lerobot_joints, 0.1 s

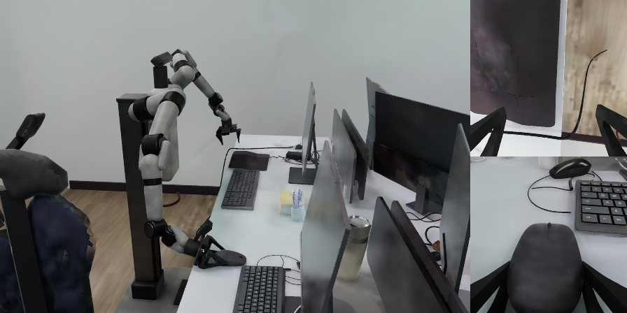R joints -19 69 -82 -52 109 -59 -41, 325 -553 18, 94 9 -34, 10 -99 1, 64. L joints -49 108 -82 -118 -10 1 -31, 235 430 106, 18 1 -98, -98 0 -18, 89. Camera 496 -1749 822, -10 93 -34, 99 11 0
{"right_j1.pos": -19.4, "right_j2.pos": 68.9, "right_j3.pos": -82.2, "right_j4.pos": -51.8, "right_j5.pos": 109.2, "right_j6.pos": -58.7, "right_j7.pos": -41.3, "right_grip.pos": 71, "left_j1.pos": -49.1, "left_j2.pos": 108.4, "left_j3.pos": -81.7, "left_j4.pos": -118.0, "left_j5.pos": -9.7, "left_j6.pos": 0.8, "left_j7.pos": -30.9, "left_grip.pos": 99}

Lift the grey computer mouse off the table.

{"right_j1.pos": -21.4, "right_j2.pos": 70.9, "right_j3.pos": -84.2, "right_j4.pos": -54.4, "right_j5.pos": 108.3, "right_j6.pos": -58.6, "right_j7.pos": -39.6, "right_grip.pos": 61, "left_j1.pos": -49.2, "left_j2.pos": 108.2, "left_j3.pos": -81.5, "left_j4.pos": -118.2, "left_j5.pos": -9.2, "left_j6.pos": 0.6, "left_j7.pos": -31.5, "left_grip.pos": 100}
